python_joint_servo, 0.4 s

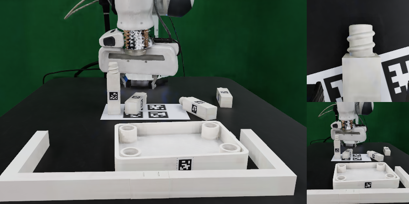R joints -2 7 -3 -171 15 165 45, 249 -27 60, -22 8 -97, 33 94 0, 51. Camera 1004 -89 232, -95 13 -28, 13 99 1
arm.servo_j([-0.027, 0.129, -0.047, -2.984, 0.260, 2.883, 0.778])
arm.gripper.move(0.051)

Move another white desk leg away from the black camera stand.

arm.servo_j([-0.028, 0.150, -0.045, -2.974, 0.265, 2.883, 0.772])
arm.gripper.move(0.052)
